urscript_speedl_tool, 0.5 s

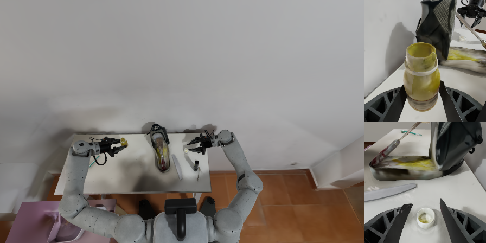R 71 1148 593, -89 45 -3, -4 0 100, 43. L -351 1087 580, 76 48 44, 51 -2 -86, 42. Camera 1212, 2 82 57, 100 -2 0

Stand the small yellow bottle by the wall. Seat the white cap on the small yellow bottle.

speedl(in_tool([-0.019, 0.000, 0.018, 0.01, -0.03, 0.00]), a=5) # right
rq_move(93) # right
speedl(in_tool([0.000, 0.000, 0.000, 0.00, 0.00, 0.00]), a=5) # left
rq_move(255) # left
